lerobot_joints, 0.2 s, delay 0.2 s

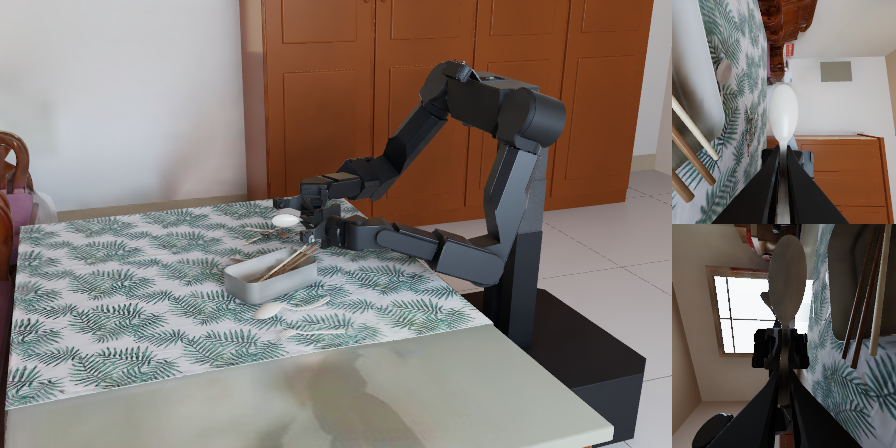R joints -29 25 37 -88 -122 -7 47, 460 -20 148, 20 98 -4, 4 -5 -100, 11. L joints 19 -1 -11 91 94 20 -49, 500 -7 148, 49 -87 -2, -1 -2 100, 8. Camera 1042 1681 782, -33 -88 -34, -94 35 0
{"right_j1.pos": -29.0, "right_j2.pos": 24.6, "right_j3.pos": 36.6, "right_j4.pos": -87.9, "right_j5.pos": -122.5, "right_j6.pos": -7.5, "right_j7.pos": 47.3, "right_grip.pos": 11, "left_j1.pos": 19.4, "left_j2.pos": -1.1, "left_j3.pos": -11.3, "left_j4.pos": 90.8, "left_j5.pos": 93.6, "left_j6.pos": 19.5, "left_j7.pos": -48.8, "left_grip.pos": 8}

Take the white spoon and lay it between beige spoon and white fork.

{"right_j1.pos": -29.2, "right_j2.pos": 24.6, "right_j3.pos": 36.5, "right_j4.pos": -87.9, "right_j5.pos": -122.6, "right_j6.pos": -7.5, "right_j7.pos": 47.8, "right_grip.pos": 0, "left_j1.pos": 20.1, "left_j2.pos": -1.3, "left_j3.pos": -11.8, "left_j4.pos": 90.7, "left_j5.pos": 93.9, "left_j6.pos": 19.6, "left_j7.pos": -48.3, "left_grip.pos": 0}
